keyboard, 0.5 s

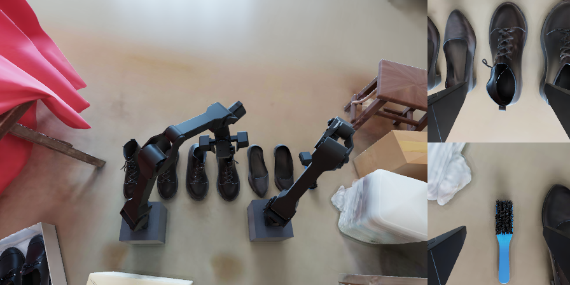R 465 959 369, 7 93 -37, -100 6 -4, 86. L 54 867 414, 16 98 -9, -99 16 -2, 85. Camera 1085, 1 89 46, 100 -1 0

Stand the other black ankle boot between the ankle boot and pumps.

R> x1 L> d1 r4 w1
